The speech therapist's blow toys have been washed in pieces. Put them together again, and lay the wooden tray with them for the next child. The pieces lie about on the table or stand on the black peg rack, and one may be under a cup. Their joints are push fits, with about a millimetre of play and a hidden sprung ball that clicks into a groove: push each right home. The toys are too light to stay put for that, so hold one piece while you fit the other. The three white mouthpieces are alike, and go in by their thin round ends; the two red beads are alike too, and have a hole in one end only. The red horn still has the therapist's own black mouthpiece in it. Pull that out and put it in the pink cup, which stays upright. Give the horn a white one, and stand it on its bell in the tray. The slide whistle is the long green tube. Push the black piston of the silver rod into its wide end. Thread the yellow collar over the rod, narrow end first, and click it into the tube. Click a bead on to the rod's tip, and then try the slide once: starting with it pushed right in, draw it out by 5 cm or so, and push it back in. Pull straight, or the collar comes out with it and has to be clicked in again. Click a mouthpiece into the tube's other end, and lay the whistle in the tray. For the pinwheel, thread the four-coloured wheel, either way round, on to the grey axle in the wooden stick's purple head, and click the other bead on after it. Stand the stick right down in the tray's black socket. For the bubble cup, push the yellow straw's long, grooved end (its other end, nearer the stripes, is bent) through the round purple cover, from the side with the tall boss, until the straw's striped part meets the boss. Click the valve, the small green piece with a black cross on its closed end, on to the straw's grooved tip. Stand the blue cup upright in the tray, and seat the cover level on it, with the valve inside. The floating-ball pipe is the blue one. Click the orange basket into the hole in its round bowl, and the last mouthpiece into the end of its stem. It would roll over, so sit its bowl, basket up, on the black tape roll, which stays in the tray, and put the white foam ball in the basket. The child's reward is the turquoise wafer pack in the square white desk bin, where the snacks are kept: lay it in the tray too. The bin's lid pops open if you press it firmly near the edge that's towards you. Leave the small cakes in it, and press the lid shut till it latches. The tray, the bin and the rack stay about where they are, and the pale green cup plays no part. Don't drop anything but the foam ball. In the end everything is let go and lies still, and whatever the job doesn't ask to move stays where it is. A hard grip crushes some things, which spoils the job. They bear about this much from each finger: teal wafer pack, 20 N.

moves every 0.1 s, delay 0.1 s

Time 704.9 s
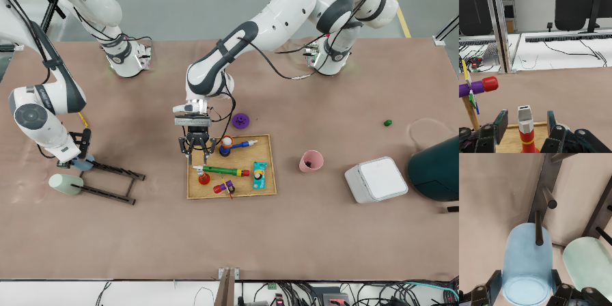C570 R336710323465594500504502400060e354575418 L469693308498541409400502503049e568613414

hold
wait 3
R501493501 L498498514498503498478
R501486501 L496496529496506496478
R501479501 L494494543494510493480
R501479501 L495492537494509494500
